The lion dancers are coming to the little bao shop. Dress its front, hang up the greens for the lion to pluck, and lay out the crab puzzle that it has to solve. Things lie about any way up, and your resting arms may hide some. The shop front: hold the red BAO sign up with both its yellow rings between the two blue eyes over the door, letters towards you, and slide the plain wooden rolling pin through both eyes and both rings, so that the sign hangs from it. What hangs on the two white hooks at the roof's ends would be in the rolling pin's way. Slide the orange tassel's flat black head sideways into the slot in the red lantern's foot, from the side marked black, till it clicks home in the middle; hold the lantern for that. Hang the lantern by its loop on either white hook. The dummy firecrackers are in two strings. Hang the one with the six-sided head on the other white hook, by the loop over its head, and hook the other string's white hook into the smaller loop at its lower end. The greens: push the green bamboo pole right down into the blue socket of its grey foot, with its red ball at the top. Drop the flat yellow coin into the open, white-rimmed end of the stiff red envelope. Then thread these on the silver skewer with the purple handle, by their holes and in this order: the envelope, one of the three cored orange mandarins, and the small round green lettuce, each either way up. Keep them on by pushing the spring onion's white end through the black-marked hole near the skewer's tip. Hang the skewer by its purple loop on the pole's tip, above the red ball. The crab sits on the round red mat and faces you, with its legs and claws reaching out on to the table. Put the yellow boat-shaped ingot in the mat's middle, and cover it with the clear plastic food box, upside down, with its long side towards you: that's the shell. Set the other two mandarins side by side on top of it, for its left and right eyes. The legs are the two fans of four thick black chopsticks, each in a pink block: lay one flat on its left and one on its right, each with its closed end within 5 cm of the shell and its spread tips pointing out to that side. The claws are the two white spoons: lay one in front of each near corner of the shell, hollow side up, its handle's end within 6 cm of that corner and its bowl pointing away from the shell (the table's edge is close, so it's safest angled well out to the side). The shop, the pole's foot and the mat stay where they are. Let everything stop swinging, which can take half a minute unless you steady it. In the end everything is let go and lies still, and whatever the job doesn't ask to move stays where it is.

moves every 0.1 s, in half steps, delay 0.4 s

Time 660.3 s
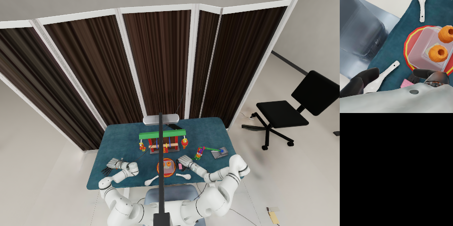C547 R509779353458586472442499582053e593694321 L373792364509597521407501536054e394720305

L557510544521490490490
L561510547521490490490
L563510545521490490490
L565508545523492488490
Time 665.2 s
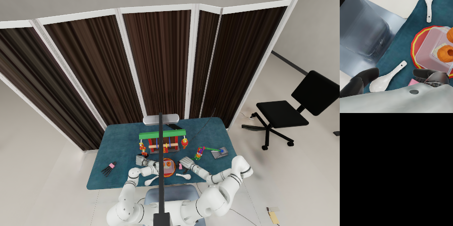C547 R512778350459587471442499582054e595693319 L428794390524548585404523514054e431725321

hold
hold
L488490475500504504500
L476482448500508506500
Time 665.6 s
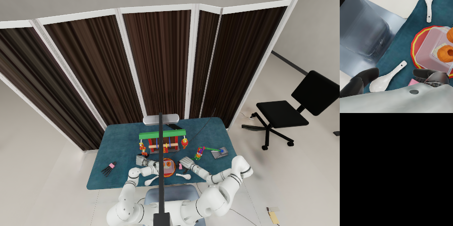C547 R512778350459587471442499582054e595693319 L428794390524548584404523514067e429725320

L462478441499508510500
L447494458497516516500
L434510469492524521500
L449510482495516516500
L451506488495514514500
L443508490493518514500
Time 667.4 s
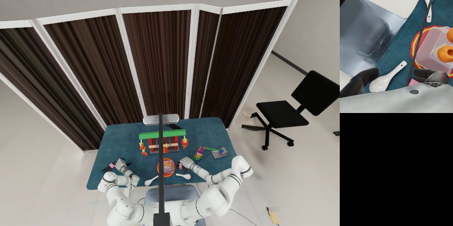C547 R512778350459587471442499582054e595693319 L387796375534571562412499548068e395714311

L446504494493506508500
L446506492491504507500
L439510489490506505500
L425506488489504507500
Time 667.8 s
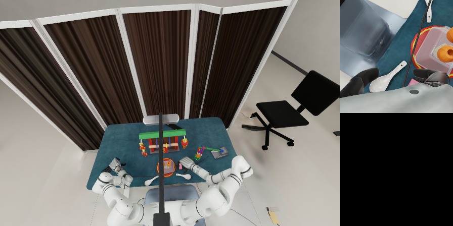C547 R512778350459587471442499582054e595693319 L375797374533576556415498552068e391710309

L445506490492502505500
L458506493492502503500
L460506493492504503500
L460504493494502504500
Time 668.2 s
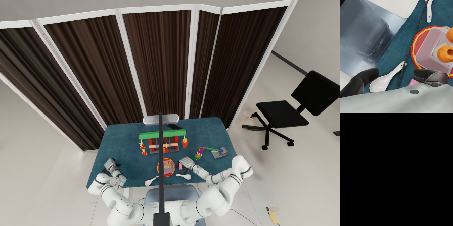C547 R512778350459587471442499582054e595693319 L361798372531581549417497556068e388707307

L468504494496502502500
L476504494496500502500
L478502494
L482500497498500502500
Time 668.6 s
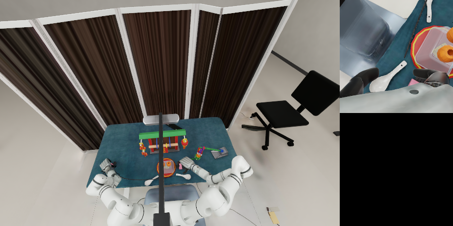C547 R512778350459587471442499582054e595693319 L354800371530584545418498557068e386706305

L484502497
L484502497496502502500
L486502497
L486500497
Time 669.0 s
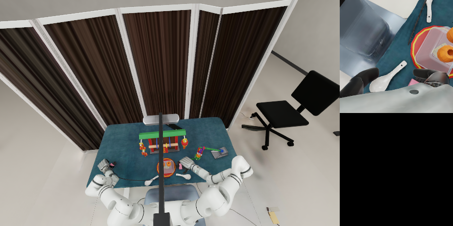C547 R512778350459587471442499582054e595693319 L350800370529586543418499558068e386706305

L488498497
L492500497
hold
hold
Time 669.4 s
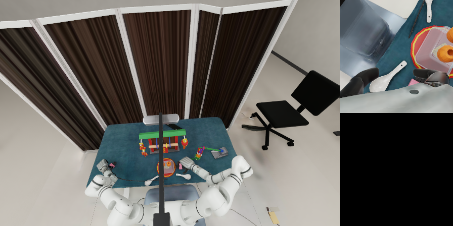C547 R512778350459587471442499582054e595693319 L348801370529587541419500558068e386706304

hold
hold
L502516502498500500496
L506528504
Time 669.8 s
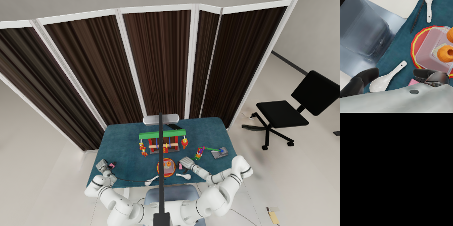C547 R512778350459587471442499582054e595693319 L346801370529587541419499558068e386706304

L510532505
L508526505
L504514502
L504512500
L502512502
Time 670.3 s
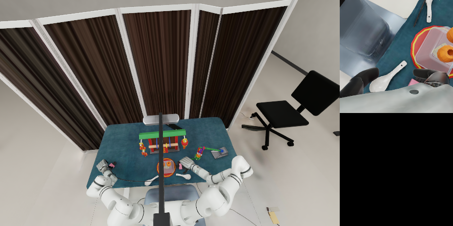C547 R512778350459587471442499582054e595693319 L347804370529587540419500558068e387709304

L502514502
L504514502
L502514502
L504514500
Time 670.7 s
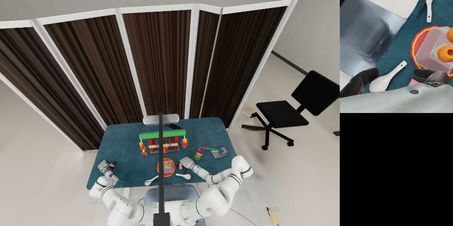C547 R512778350459587471442499582054e595693319 L347808371529587540419500558068e389713304

L502508500
hold
hold
hold
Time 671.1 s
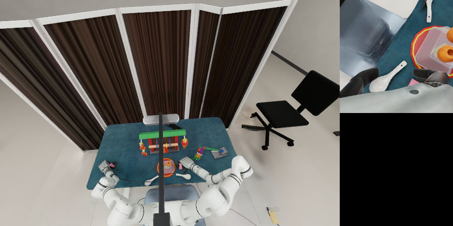C547 R512778350459587471442499582054e595693319 L348810371529587540419500558068e390716304

hold
L500500500500500500460
L500500500500500500460
L500500500500500500460
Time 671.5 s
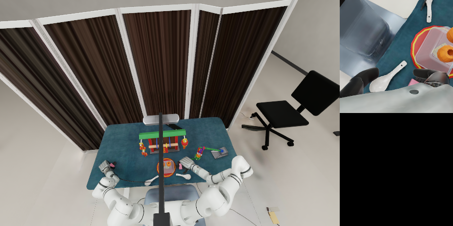C547 R512778350459587471442499582054e595693319 L348811371529587540419500558068e391717304

L500500500500500500460
L500500500500500500460
L500488498
L498474498
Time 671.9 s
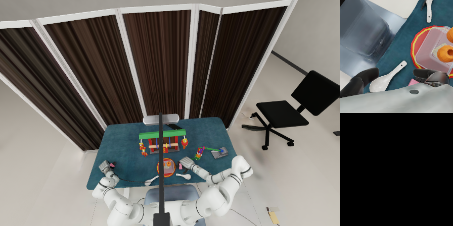C547 R512778350459587471442499582054e595693319 L348811371529587540419500558049e391716304

L492448499
L492432501
L494452506
L494480506
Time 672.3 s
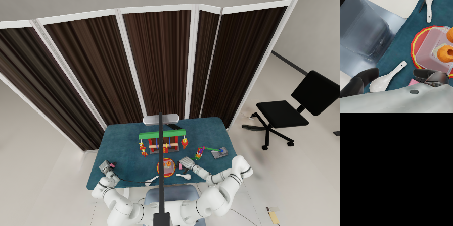C547 R512778350459587471442499582054e595693319 L349810371529587539419501559049e390715304

hold
hold
hold
hold
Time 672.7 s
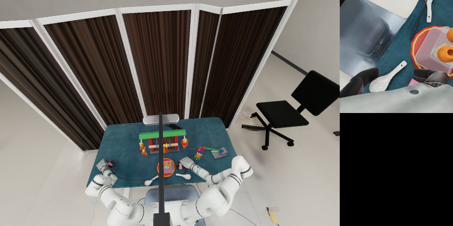C547 R512778350459587471442499582054e595693319 L347801370529587540419500558049e386706305

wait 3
L530498504500508504490
L560496508497516508490
L575496512495520510490
L543494509497512508490
L544496507497512508490
L558498504497516510490
L578500506495522508490
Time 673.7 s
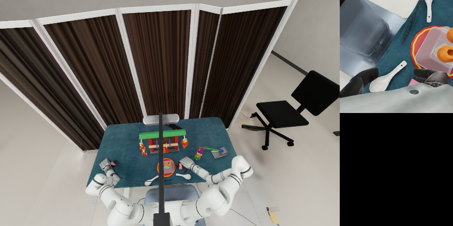C547 R512778350459587471442499582054e595693319 L355801371529588537423499564049e387705306

L548500504498514506490
L546500503498514506490
L560502498495518508490
L578502502495524508490
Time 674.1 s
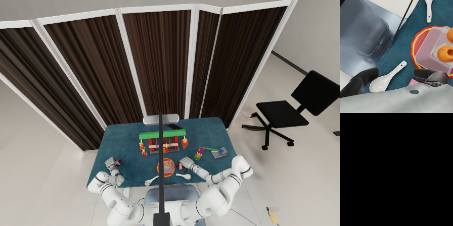C547 R512778350459587471442499582054e595693319 L368800373527591531432496573049e389705309

L548500502498516504490
L546502495498516504490
L559504488496522506490
L575506488496526506490
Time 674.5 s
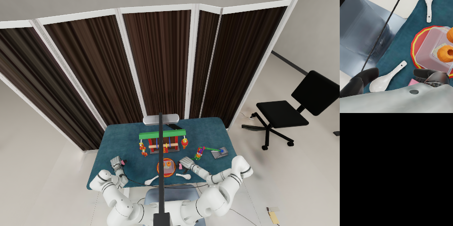C547 R512778350459587471442499582054e595693319 L380800373527593525441495581049e391705312

L571508483496526504490
L570510479496526500490
L568510479496526500490
L570510481496524498490
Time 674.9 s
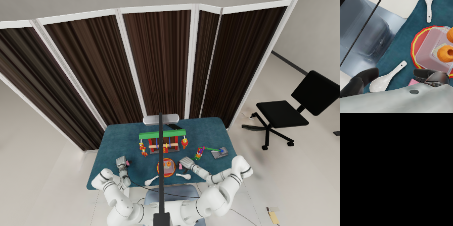C547 R512778350459587471442499582054e595693319 L389800372527594520451495587049e393705314

L573510483498522496490
L573510483498522494490e504514498
L547506487498514496490e498508496
L547504491498510494490
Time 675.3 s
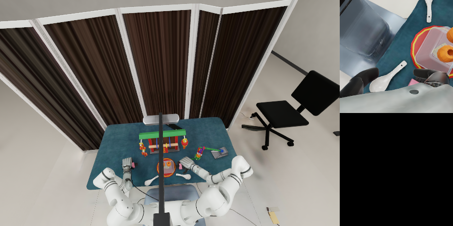C547 R512778350459587471442499582054e595693319 L403802368530595513467498594049e395706315

L561506495501512492490
L579506496501516490490
L550504498501510492490
L550502502501506492490
